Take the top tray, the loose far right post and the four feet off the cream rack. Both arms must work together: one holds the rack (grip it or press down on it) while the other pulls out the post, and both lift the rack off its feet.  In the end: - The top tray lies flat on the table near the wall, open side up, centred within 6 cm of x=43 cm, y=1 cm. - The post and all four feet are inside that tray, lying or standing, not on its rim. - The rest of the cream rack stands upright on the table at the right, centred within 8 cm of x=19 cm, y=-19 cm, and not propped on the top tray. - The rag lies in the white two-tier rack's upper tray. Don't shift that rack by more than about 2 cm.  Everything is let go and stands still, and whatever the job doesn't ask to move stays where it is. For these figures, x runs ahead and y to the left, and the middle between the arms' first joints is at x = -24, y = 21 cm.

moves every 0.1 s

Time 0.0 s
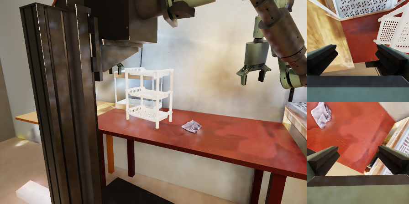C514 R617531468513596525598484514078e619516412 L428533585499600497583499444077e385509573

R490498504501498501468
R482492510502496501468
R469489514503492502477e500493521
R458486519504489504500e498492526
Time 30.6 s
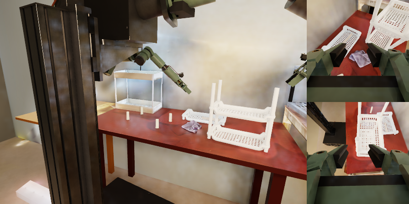C514 R636525436446580528548502588046e635498367 L549552522572569509511501401045e427504561

L449536522500495499500
L448538522500494501500
Re501497494 L449536522500494500500
Re501496494 L449536522500494500500e438524494
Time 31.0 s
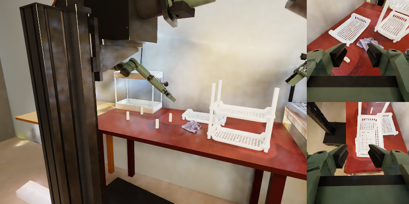C514 R636524436446580528547501588046e635497367 L527567532571568515520501402045e404514562

L449536521500495500500e439520491
L467541520500495500500
L484547521500496500500
L501535514
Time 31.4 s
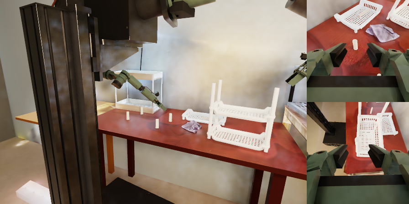C514 R636524436446580528547501588046e635497367 L516584540571568519525501403045e388521558

L512522505
L510509503
L503502501
hold
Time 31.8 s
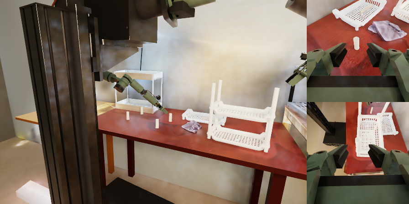C514 R636524436446580528547501588046e635497367 L519588541571568519525501403045e389521557

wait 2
L508505503500499500494
L516511506500499500494
L520515506500500500495
L521517507
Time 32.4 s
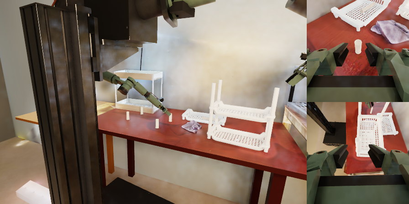C514 R636524436446580528547501588046e635497367 L525593544571568520526501403039e394522555

L518514505
L514512503
L508506501500500500462
L502501499500500500462
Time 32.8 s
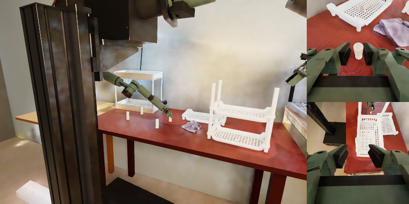C514 R636524436446580528547501588046e635497367 L530597546571568520526501404023e399522554

L500500500500500500473
L500500500500500500482
L500500500500500500482
L500500500500500500482
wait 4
L498490499
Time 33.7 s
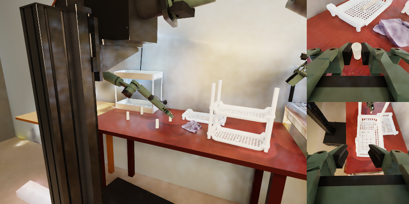C514 R636524436446580528547501588046e635497367 L530596545571568520526501403019e399522554

L496480499
L505467502
L513456504
L536467510500499500490
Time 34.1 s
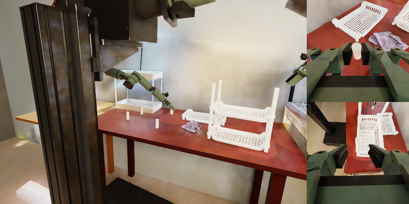C514 R636524436446580528547501588046e635497367 L534583546570568520526501404019e404517559

L555485514
L562492514500499499490
L562496515
L562498514500499500490
